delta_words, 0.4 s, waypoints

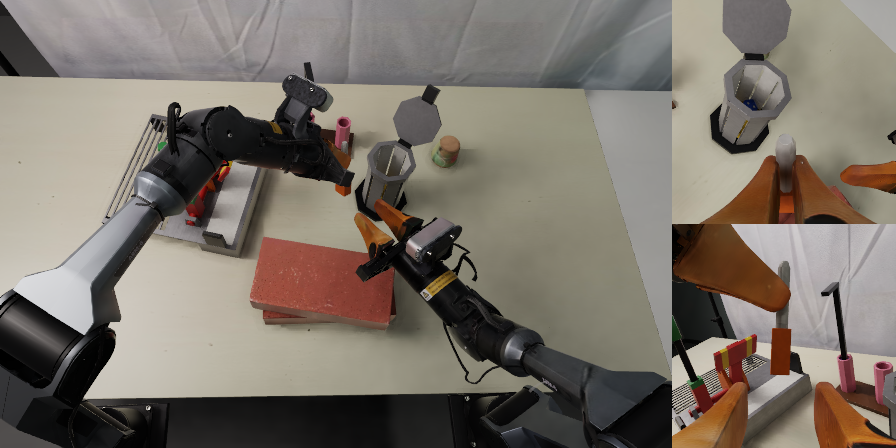R 86 617 297, -62 4 79, 77 24 59, 40. L 36 573 365, 68 67 29, 64 -35 -68, 10. Camera 847, 5 91 41, 100 -5 0

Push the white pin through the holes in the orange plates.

R right 0 tipaway 0 open 1 L right 4 up 5 near 2 tipright 1 close 10
